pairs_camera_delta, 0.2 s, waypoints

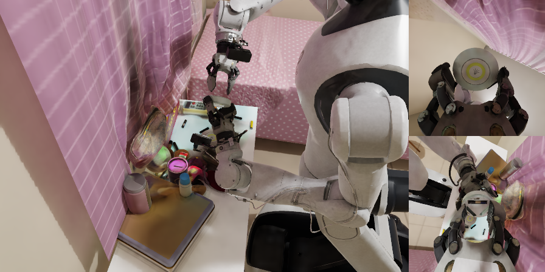R 49 -139 1038, -14 99 -7, -96 -15 -22, 48. L 39 -109 1059, -20 -92 32, -60 -14 -79, 95. Camera 936, -1 -71 -71

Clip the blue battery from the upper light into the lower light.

R: position x=-1 y=+5 z=+0 rotation rx=-0.5 ry=+0.0 rz=+0.7 grip=-1 | L: position x=+0 y=+0 z=+0 grip=-35
